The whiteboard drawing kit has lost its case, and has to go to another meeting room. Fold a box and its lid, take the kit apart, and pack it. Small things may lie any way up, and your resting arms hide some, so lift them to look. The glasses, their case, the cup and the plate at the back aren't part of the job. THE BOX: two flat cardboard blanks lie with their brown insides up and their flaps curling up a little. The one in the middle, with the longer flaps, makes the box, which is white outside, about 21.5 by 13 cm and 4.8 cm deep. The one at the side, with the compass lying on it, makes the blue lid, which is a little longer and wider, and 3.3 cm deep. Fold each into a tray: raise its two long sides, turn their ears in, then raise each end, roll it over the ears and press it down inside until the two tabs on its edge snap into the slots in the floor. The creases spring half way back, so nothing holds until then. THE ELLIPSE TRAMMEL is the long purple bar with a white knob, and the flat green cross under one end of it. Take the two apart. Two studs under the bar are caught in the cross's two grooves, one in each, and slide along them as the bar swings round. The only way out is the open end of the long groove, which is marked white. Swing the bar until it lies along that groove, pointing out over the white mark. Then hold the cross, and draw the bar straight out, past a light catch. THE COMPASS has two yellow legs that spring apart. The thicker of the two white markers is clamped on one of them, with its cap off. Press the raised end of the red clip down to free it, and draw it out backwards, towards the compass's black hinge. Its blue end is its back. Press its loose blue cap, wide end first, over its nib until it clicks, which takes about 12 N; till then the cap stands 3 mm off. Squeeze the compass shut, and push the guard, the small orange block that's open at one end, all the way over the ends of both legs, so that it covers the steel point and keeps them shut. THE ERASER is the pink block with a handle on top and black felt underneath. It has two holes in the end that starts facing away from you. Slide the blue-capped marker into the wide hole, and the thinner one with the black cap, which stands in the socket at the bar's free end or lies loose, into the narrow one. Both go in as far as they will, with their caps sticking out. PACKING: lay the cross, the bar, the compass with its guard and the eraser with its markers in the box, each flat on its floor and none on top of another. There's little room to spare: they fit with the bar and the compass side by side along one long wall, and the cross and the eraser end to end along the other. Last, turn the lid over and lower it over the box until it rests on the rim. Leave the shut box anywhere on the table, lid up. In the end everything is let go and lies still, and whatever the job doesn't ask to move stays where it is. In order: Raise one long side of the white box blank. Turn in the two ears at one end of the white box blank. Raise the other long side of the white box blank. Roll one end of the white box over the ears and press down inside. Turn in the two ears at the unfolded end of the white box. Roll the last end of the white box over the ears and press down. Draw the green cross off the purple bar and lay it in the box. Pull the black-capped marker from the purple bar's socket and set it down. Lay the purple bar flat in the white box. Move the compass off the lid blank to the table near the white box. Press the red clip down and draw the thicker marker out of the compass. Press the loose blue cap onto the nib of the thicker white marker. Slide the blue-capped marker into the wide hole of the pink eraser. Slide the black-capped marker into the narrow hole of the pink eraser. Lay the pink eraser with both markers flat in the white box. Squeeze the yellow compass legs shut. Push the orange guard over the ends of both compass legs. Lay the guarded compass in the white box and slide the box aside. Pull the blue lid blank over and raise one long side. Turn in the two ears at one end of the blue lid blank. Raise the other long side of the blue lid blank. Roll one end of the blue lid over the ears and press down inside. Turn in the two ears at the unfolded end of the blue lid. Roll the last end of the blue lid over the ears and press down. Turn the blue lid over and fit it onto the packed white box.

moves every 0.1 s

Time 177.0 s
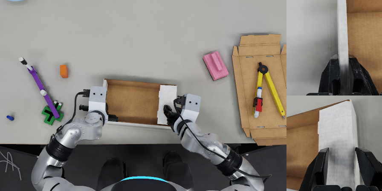C573 R520720309476571567592539492035e567697253 L467729314504581558600502490008e436698260

R503512498500502484493
R503511498500501488500
R503510498499500487500e489507504
R503509499500500485500e487507506
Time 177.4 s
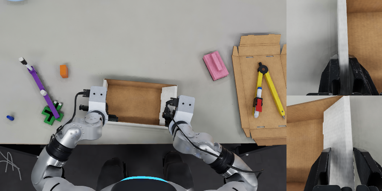C573 R521723309488574567597524491030e563699256 L468729314504581558600502490008e436698260

R504508500500501482500
R504507500501501482500
R506507501495500485500
R508507501490500488500
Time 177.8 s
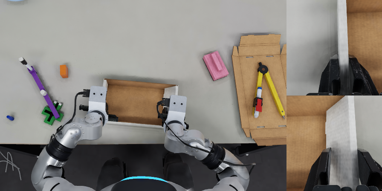C573 R521725310501576565599506491030e559700259 L468729314504581558600502490008e436698260

R506506500491500493500
R505504499495501497500
R503502499
R502501500499501499470
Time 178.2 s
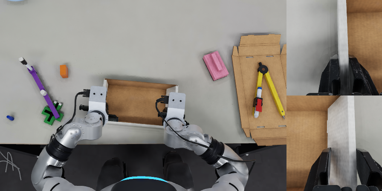C573 R522726309504580560600502491023e559698262 L468729314505581558600501490008e436698260

R502501500500501499470
R502500501500500499484
R501500501500500500493
R500500501500501500492
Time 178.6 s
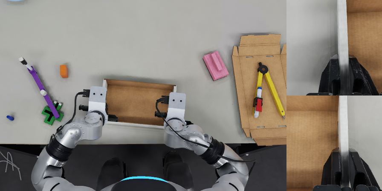C573 R523726309505580560600501491008e559698262 L467729314503581558599503490008e436698260

R501500501500501500492
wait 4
R504500510 L505500509
R508500520500500500492 L508500517500499499492
R511499526500499500492 L510501522
R511500527 L511502523500498500492
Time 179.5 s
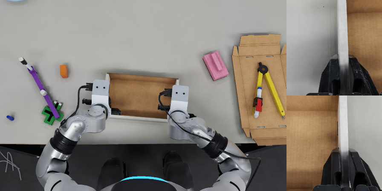C573 R526726316505579561600500492009e560695264 L470729320504581559600502492009e439698264

R507500517 L507502514
R506500516499499501492 L506501513
R506499516 L506500514e514502511
R508499517e495499505 L507500515500499500492e516502512
